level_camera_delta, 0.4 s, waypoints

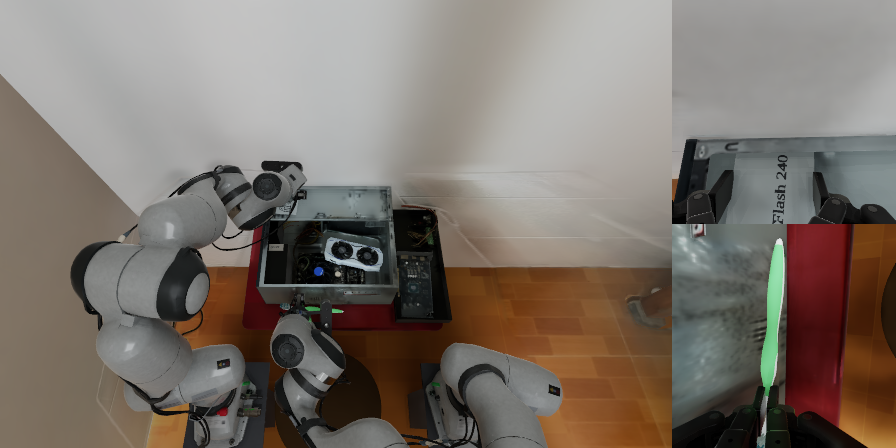R -103 1094 300, -1 87 49, -1 48 -87, 7. L -159 1049 676, 2 87 49, 100 0 -5, 69. Camera 1222, 0 88 48, 100 0 0

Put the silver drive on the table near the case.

R535402514494500498493 L501492490488499500460
